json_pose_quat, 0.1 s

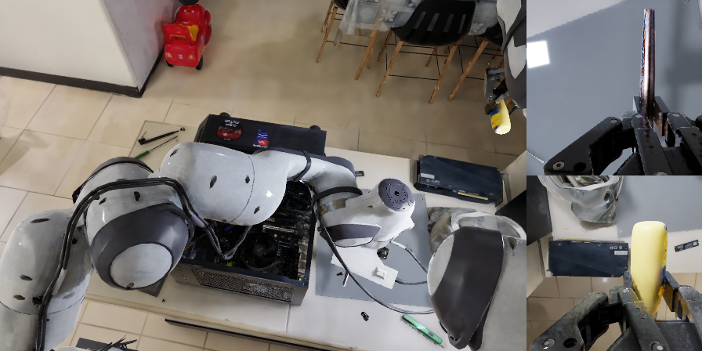R 626 -445 429, 0 1 -100, 0 100 1, 32. L 398 -242 75, 2 0 -100, 22 98 1, 14. Camera 56 -62 966, 51 10 -85, 19 -98 0
{"right": {"position": [0.626, -0.445, 0.429], "rotation": [0.001, -0.002, -1.000, -0.003], "gripper": 0.032}, "left": {"position": [0.398, -0.242, 0.075], "rotation": [0.007, 0.112, 0.994, 0.003], "gripper": 0.014}}

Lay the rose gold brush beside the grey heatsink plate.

{"right": {"gripper": 0.000}, "left": {"position": [0.426, -0.228, 0.122], "rotation": [0.001, 0.113, 0.994, 0.002], "gripper": 0.000}}
